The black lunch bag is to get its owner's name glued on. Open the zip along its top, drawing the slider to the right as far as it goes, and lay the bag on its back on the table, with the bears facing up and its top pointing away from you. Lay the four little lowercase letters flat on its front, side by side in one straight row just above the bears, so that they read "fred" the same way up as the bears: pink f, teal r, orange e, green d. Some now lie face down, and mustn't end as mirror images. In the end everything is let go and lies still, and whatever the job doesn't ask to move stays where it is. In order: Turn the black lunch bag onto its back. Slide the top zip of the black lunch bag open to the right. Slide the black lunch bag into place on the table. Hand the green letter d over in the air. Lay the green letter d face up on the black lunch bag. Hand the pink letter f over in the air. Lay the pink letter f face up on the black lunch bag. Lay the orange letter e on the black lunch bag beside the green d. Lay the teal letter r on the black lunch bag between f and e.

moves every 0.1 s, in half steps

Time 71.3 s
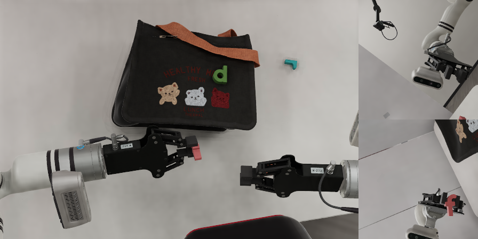C575 R524694280400507504506594466016e607677225 L508701293598505518506581442015e437678230

L510486500512502488490
L506490499505500493490
L502494500
hold
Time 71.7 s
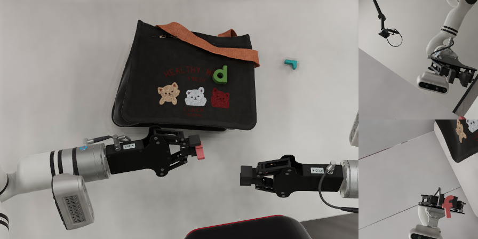C575 R524694280400507504506594466016e607677225 L509700293598500518510583445015e439679232

hold
hold
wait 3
R477508516
R460514532
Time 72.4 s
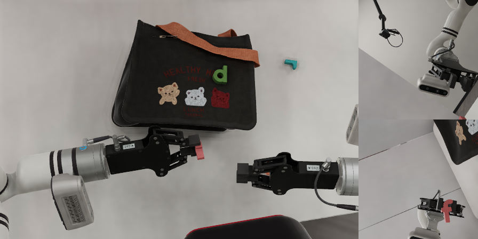C575 R522695282400508504506594466016e607677227 L509700293598500518510583445015e439679232

R454512532
R470506521
R474504512502500500500
R472504509
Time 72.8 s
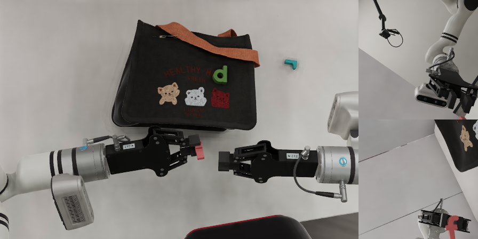C575 R516697286400508504506594467016e604679231 L509700293598500518510583445015e439679232

R472502507e500502512
R477500506e504498513
R484502507
R487502506
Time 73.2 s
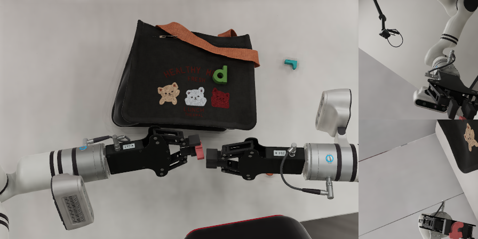C575 R512697287400508504506594467016e603680233 L509700293598500518510583445015e439679232

R487502504
R489500502
R487500502
R488500500e509496508
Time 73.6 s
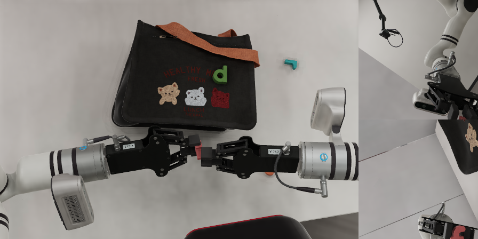C575 R509697288400508504506594467016e603680234 L509700293598500518510583445015e439679232

R490500500e513494508
hold
hold
hold
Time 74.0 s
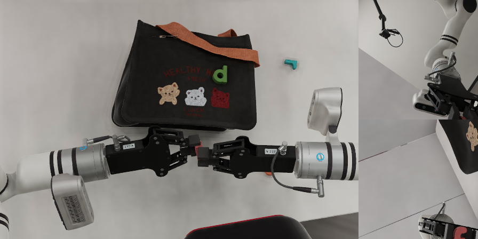C575 R509697288400508504506594467016e604680235 L509700293598500518510583445015e439679232

hold
R500498500502500500484
R500500500500500500484
R500500500500500500493
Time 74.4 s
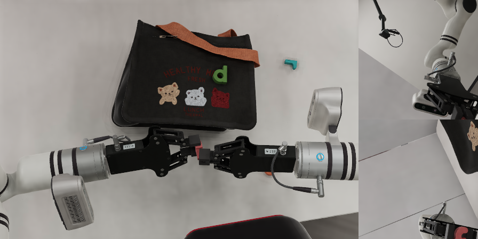C575 R509697288400507504506594467006e604680235 L509700293598500517510583445015e439679232

R500500500500500500495
R500500500500500500495
R500500500500500500495
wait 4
L500500500500500500514
L500500500500500500512
L500500500500500500510
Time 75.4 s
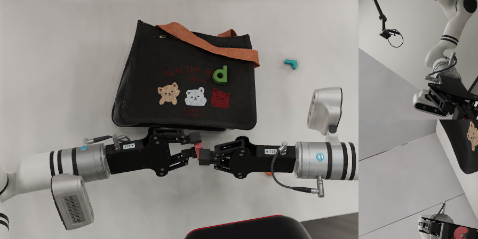C575 R509697288400508504506594467006e604680235 L509700293598500518510583445026e439679232

hold
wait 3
L492500497
L485500495
R510498500 L461502493
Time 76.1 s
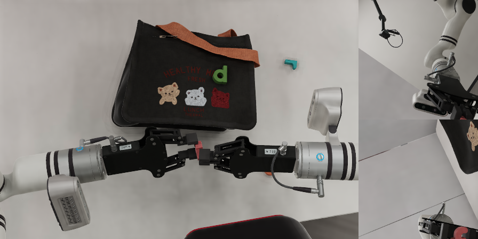C575 R509697288400507504506594467006e605679235 L507700292598500517510583445026e438678231

R520498500 L441500490
R521504506504500489494 L453504492510498512500
R516506511506502477494 L472510495522494526500
R511506520509502471494 L490524498523492530500
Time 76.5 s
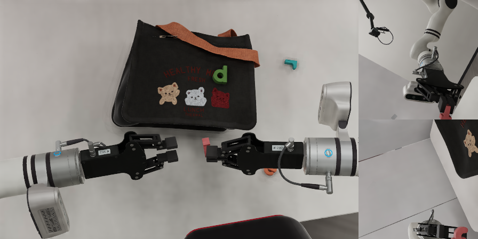C575 R512697290402517505514594469006e608677235 L500701291598509520501589455026e433677227

R508508522509502471494 L500530498521492530500
R504508525509500471494 L514532498523496532500
R501510527509500471494 L520532500523496532500
R499510530511498470494 L528534501521496530500
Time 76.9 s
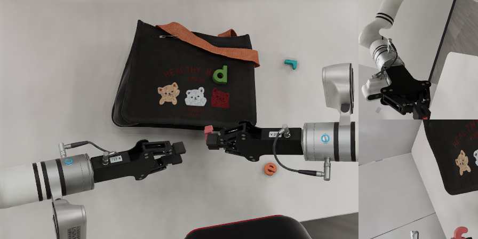C575 R512698295407536507532591472006e614674242 L503707291593527526481593470026e435678218

R497508530511498470494 L532536502521498530500
R493508531511498471494 L538536505521500532500
R491510529511496471494 L540534505521500532500
R489510529511496471494 L542534505521502532500
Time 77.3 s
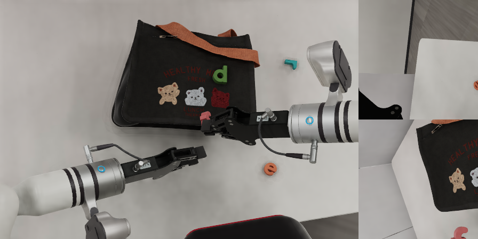C575 R510700301416553509550583477006e615670256 L510714291585544530459590484026e439680214

R487510526511496471494 L544536506520504534500e507502495
R484512522509496471494 L546534506520506534500e503502505
R482512519509496471494 L543534508520506534500
R480512519509494471494 L545532510520508534500
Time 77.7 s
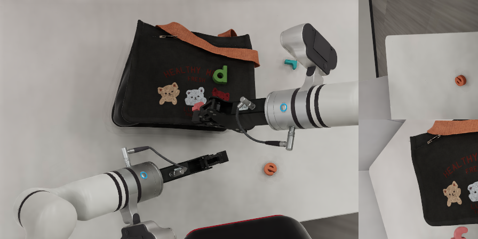C575 R507703305428569511566572481006e609665271 L519722292573559534438578498026e441681215

R478512519509494471494 L549530509520510534500
R477514516507494471494 L551530509518510534500e521506542
R477514514507494473494 L552530507516512533500e521504552
R477512514507494473494 L547526510518514534500
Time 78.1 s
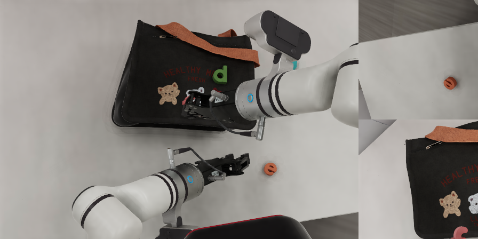C575 R504706309443581512580558485006e597659285 L529730293559572537421560511026e448683224

R475512514505494472494 L550528507514514535500
R476510512505494472494 L552526505512516535500e550496572
R478512510505494472494 L552524505512516535500e528476608
R478512510505492472494 L546524506512518535500
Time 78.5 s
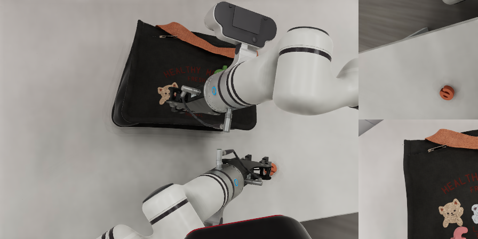C575 R500709312460591512590541489006e582651294 L538737294543582537410538522026e457681239

R480510509502494476494 L539518507511518532500
R485504503501496484494 L530508505508514522500e532450595
R490504500501496484494 L524506502507514519500
R492506501503494484494 L518512503504512521500
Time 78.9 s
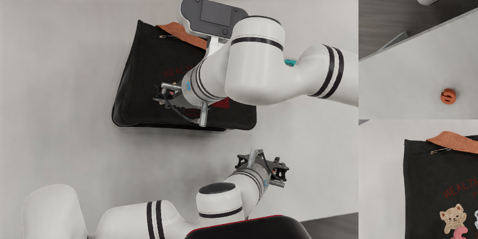C575 R497710313472595512595529491006e571646296 L543740295532587537407521530026e464671257

R490504500502494486494e454490498 L520508500503512519500e548440563
R492504501500496488494 L518504499503510515500
R494504501501498494494 L512502502503506509500
R494502499501498492494 L511504498503508509500
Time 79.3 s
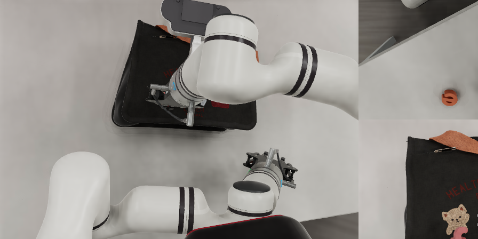C575 R496711314479597512597522493006e564644296 L545741295525589538407511535026e472662266

R496504501500498488494 L511506496502508513500e542450530
R494502501500496488494 L513506498501510516500e555438532
R496502499500496488494 L512502502501512516500
R496502499502496490494 L510502500502508513500
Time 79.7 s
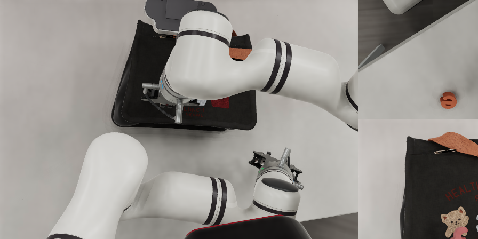C575 R496712314486598512599514494006e558641296 L547742295518591537409501540026e481653271

L509502495501504504500e525472506
L505500497
hold
hold
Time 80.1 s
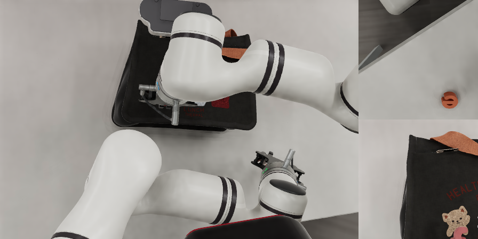C575 R495712314488598513599513495006e556640295 L548742295517591537409500542026e484649271

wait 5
R501510527 L497528493500500500509
R502520549 L492554486500500502509
R499516542 L496544487500502502506
R496516534 L508532499
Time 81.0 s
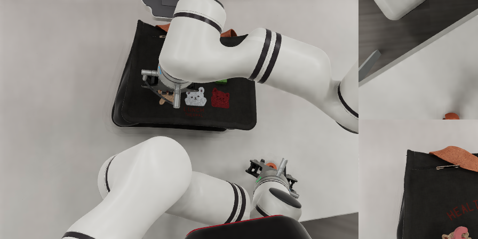C575 R496715322488598513599512496006e555639295 L545752292516592536409501541035e490644271

R494518533 L503530507497504495500
R497510520 L508510512501506496500
R493500503 L502504502
R494498497
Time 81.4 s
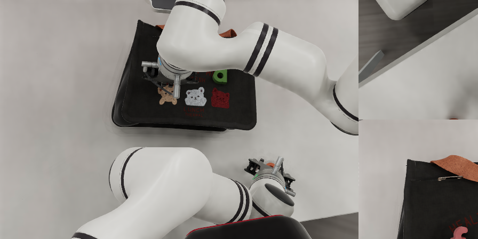C575 R496717325488598513599512496006e554639295 L546754293519592535409503542035e494640271

R496500499
R496500499
hold
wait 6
R499508508
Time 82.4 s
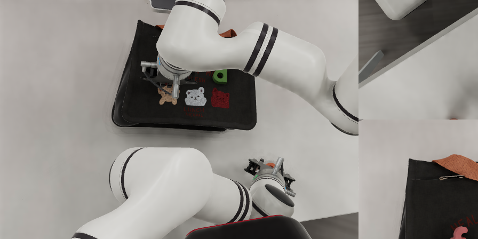C575 R495717325488598513599513495006e554639294 L546754293519592535410502543035e494640271

R499516516
R499516516
R498514512
R496510510
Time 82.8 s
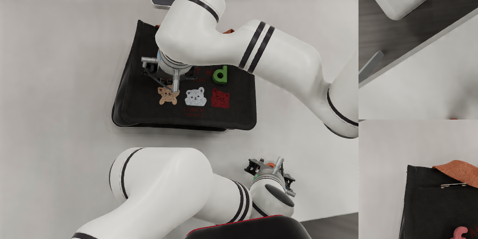C575 R495720328488598513599513495006e552639294 L546754293519592535410502543035e494640271

R497508508
R497508508
R499508506
R499506504
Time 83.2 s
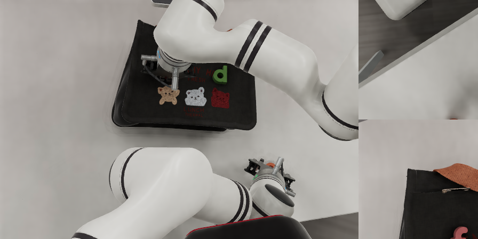C575 R495722330488598513599513495006e551639293 L546754293519592535410502543035e494640271

R498508502
R498506500
hold
hold
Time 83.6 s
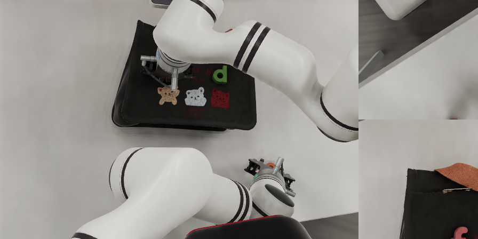C575 R495723330488598513599513495006e550640293 L546754293519592535410502543035e494640271

hold
L502504500500512500500
L502510502502526502500
L501510504502528500500
L503508505500526500500
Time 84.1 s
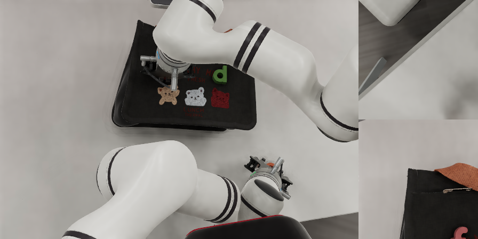C575 R495723330488598513599513495006e550640293 L547756293524592533419500558035e489643272

L503508505500528500500
L501508504500528500500e466518506
L501506504500514500500
L501506506
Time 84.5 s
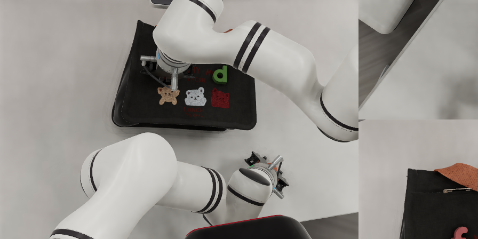C575 R495723330488598513599513495006e550640293 L547757294528592529428500569035e484646273

L502504502
Le488514498
Le488514498
hold
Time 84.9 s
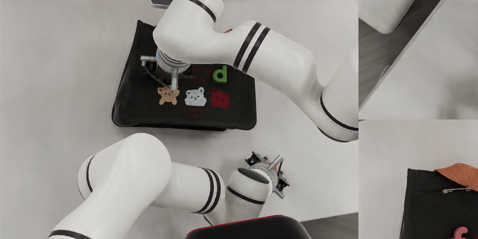C575 R495723330488598513599513495006e550640293 L547758294528592529428500569035e483648273

hold
hold
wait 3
R500500500498502500514 L502500500500500500465
L502500500500500500465
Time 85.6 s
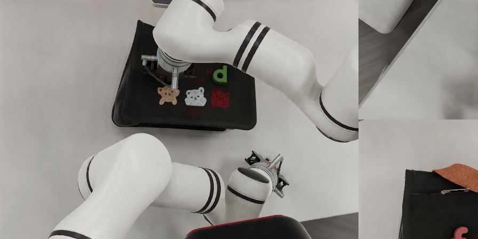C575 R495723330488599512599513495012e550640293 L547758294528592529428500569022e483648272

L500500498500500500478
R500498500500500500493 L500500498500500500478
R500498500500500500491 L500500500500500500478
R500500500500500500494
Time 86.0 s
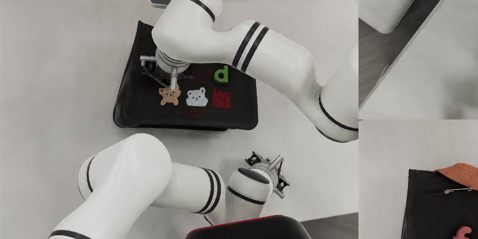C575 R495723330488599512599513495010e550639293 L547758294528592529428500569022e483648272

hold
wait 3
R500496500
R502492500
R502468498 L500498500
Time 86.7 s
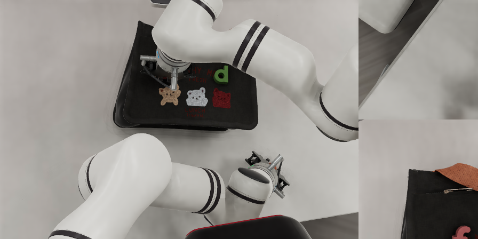C575 R495721329488599512599513495010e551639293 L547758294528592529428500569022e483648272

R505448497 L500496500e478524496
R532458504504502499500 L498480498e467522500
R561476511507502497500 L493470495
R581492514507504495500 L494464499
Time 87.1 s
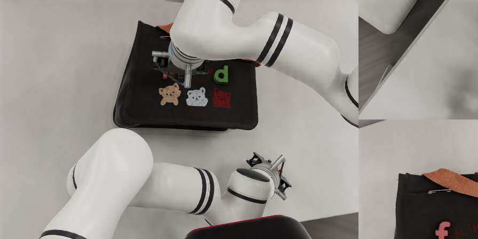C575 R502715329489598515599512495010e559639296 L547753293528592528428501569022e479649273

R579496514507504495500 L486450510502496502490
R579502512507502495500 L481436515499492506490e481472517
R581504514507504495500 L478430519497490506490e483468517
R557502510505504497500 L483456513497492504490
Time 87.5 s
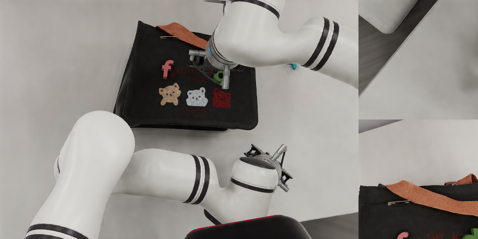C575 R516715331492598519599510494010e572642298 L544742295524593528424500565022e476643276

R555506510505502497500 L481456517499492506490
R563510509507502495500 L476444520497490506490
R581514512507504493500e557528488 L475434526497490506490
R553508509505502497500e539522488 L480456521499494506490
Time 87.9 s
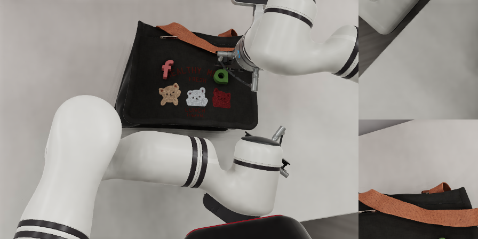C575 R528716333495597523600507493010e581645297 L540731298519594527420499560022e474636279

R554514507505504497500 L477462524499494504490
R559518508507502497500 L468456531497490506490
R575526511507504495500 L462448544499488506490
R551516509 L474464530499492504490
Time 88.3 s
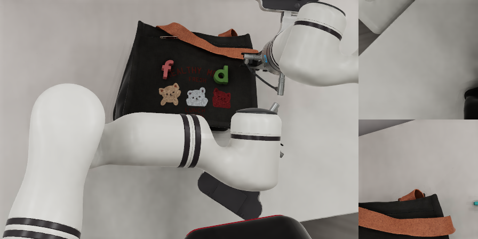C575 R539720334497596527599505491010e590649294 L534723304514595527417497555022e471630280

R545526508505502497500 L469476535499492504490
R547540510507500497500 L461478546497490506490
R559552508507502495500 L451474558497486506490
R537532507e523528476 L469482535499492504490
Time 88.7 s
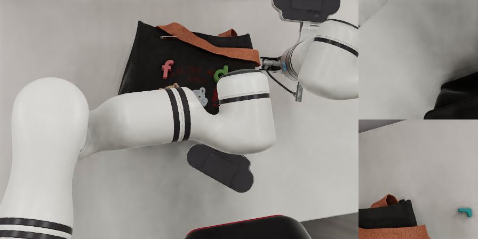C575 R549728336500595531600503491010e597653290 L527719313509596526413495550022e469627281

R529538507505502497500e513532474 L469486535499492504490
R527552507504502499500 L462488544497490506490
R532560502505502497500 L456486553499488506490
R524544504 L472490534499492504490
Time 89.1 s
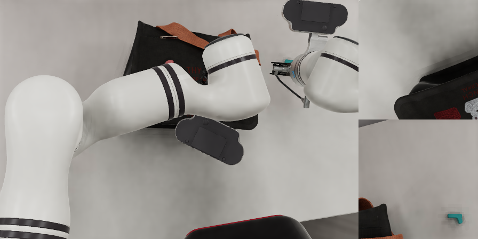C575 R555737338502594535599502489010e600658285 L519717322504597525411492544022e468626281

R514536500502500498500 L479494527499494504490
R512532502504500499500 L479494525499494504490e504508499
R510528500 L482496521500494502490e504510499
R508524501502502498500 L485500518498496502490
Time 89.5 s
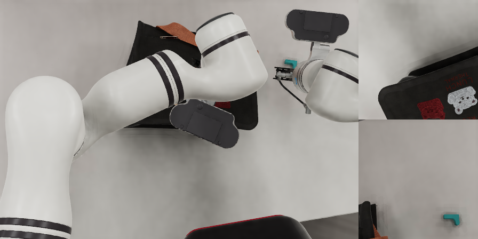C575 R558743339503593537599501489010e601661282 L515716327501597524409491540022e469627281

R506518501e496516489 L487500514500496502490
R502516498 L492498509
R504514499 L492498509500500502490
R504512501502500498500 L492498511
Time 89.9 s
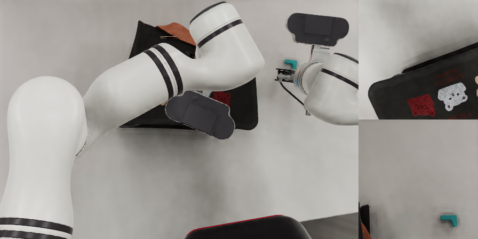C575 R559746339504593538599500488010e600663281 L513715329499597524408490539022e469627281

R502512500 L497498508500498502490
R500512498 L497498508
R502510498 L497498506
R500506498
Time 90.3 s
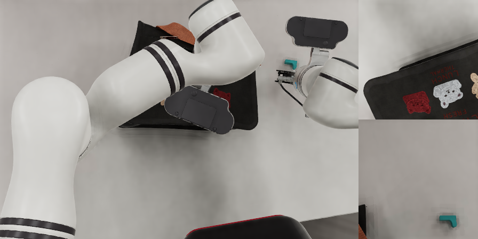C575 R559747339505592538599500488010e600663280 L512715330498597524408489538022e470627281

hold
hold
hold
R500510520500500500525 L499518508500498500490
R503520539500500500525 L498536514
